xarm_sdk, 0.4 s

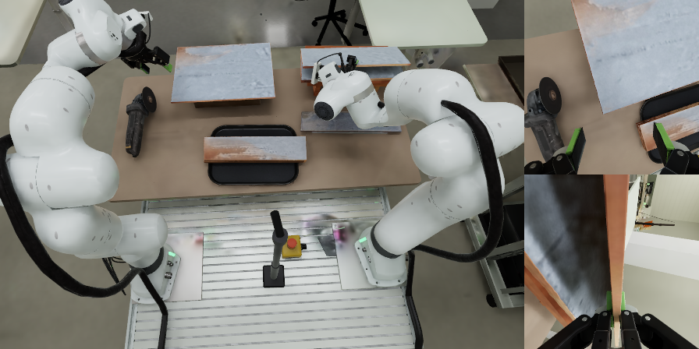R 612 -369 190, 82 -50 -29, 32 -2 95, 9. L 555 334 272, 18 -32 -93, -21 -94 28, 87. Camera -229 18 1069, 42 -1 -91, -6 -100 -2
right.set_servo_cartesian([611.8, -368.6, 190.2, 106.9, 8.4, 60.9])
right.set_gripper_position(91)
left.set_servo_cartesian([555.4, 333.8, 271.6, 163.3, -13.5, -8.7])
left.set_gripper_position(843)

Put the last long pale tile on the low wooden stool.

right.set_servo_cartesian([614.9, -372.6, 188.9, 105.8, 8.4, 60.8])
right.set_gripper_position(2)
left.set_servo_cartesian([555.4, 333.9, 271.6, 163.3, -13.5, -8.7])
left.set_gripper_position(839)
